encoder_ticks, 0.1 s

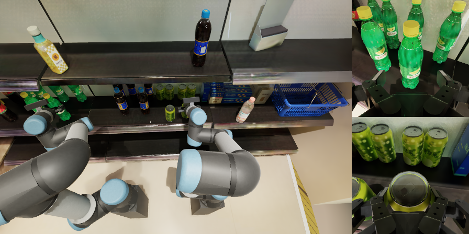R joints -188 -97 143 -183 -79 -10, 487 -134 115, 74 9 -67, 12 -99 0, 63. L joints -149 -88 126 -183 -94 3, 435 650 191, 74 36 -57, 44 -90 1, 85. Camera -168 -19 960, 57 -4 -82, -5 -100 2
-88,946,3673,-29,1148,1932,63,356,1043,3486,-35,976,2078,85

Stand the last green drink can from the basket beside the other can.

-83,949,3673,-39,1147,1935,23,356,1043,3486,-35,976,2078,85
